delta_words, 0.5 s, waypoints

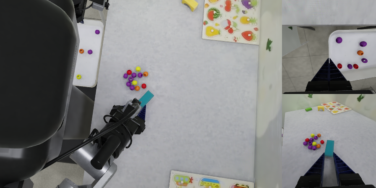R -1 884 119, 45 57 69, 84 1 -55, 30. L -233 947 463, 7 99 -13, -11 -13 -99, 2. Camera 923, 0 98 17, 100 0 0

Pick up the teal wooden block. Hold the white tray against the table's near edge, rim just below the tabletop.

R down 15 ccw 1 close 30 L right 3 down 1 near 1 tipaway 0 close 2
